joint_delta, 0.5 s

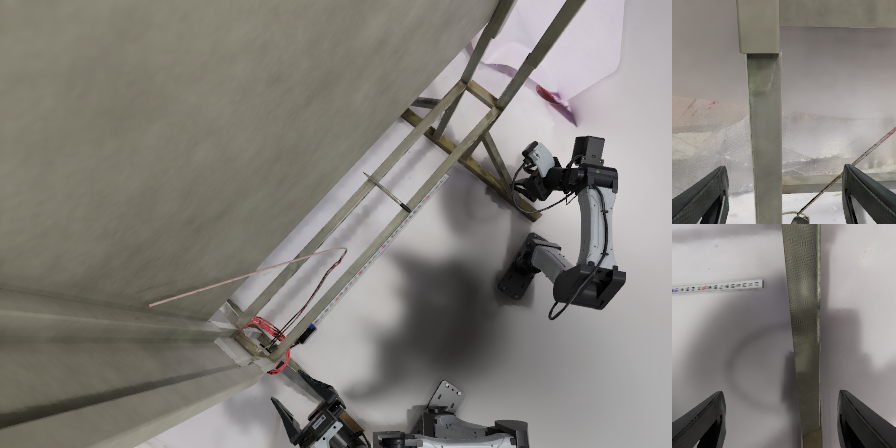R joints -67 60 55 -69 -33 -52, 163 -394 174, 59 1 -80, -14 -98 -12, 63. L joints 34 67 71 8 44 -9, 354 349 475, 97 -18 14, -18 -98 1, 64. Camera 334 236 1385, 13 -20 -97, -83 -56 0

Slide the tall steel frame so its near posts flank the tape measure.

R477500585440535461501 L532478475475509522500
